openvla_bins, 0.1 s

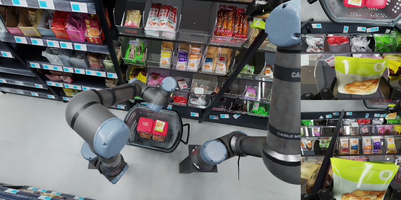R 390 -285 590, 9 -1 100, -99 -15 8, 77. L 116 -78 1115, 8 0 100, -99 -13 8, 75. Camera 1775, -1 -47 -88

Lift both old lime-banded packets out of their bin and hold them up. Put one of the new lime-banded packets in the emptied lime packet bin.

128 128 128 128 128 128 222 128 128 128 128 128 128 215
